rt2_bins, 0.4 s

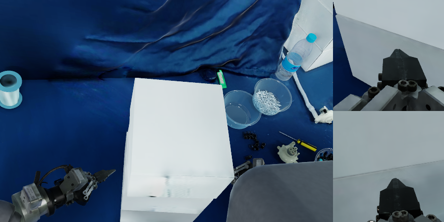R 291 -101 133, 24 94 -25, 97 -24 2, 0. L 311 160 130, 46 -85 -26, -88 -47 -1, 0. Camera 2 201 982, 49 -20 -85, -10 -98 18

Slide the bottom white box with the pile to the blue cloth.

0 128 128 113 124 131 127 255 128 128 113 129 128 128 254
